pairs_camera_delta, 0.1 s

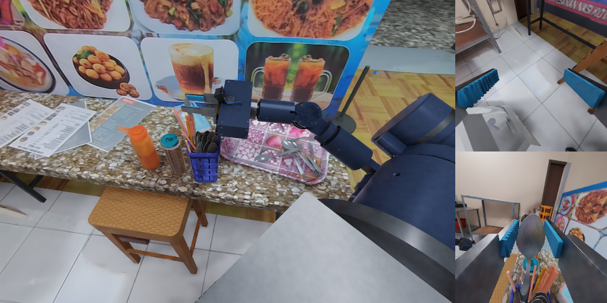R -100 -125 556, -99 -11 5, 12 -83 54, 35. L -648 536 651, -50 1 86, 75 -49 44, 91. Base. Head -42 50. Camera 682, -1 -65 -76

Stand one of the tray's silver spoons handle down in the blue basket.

R: position x=+0 y=+4 z=+6 rotation rx=+0.1 ry=+0.0 rz=+0.0 grip=-35 | L: position x=+0 y=+0 z=+0 | base forward=+0 left=+0 turn_left=+0.0 | head pan=+0.1 tilt=-0.1
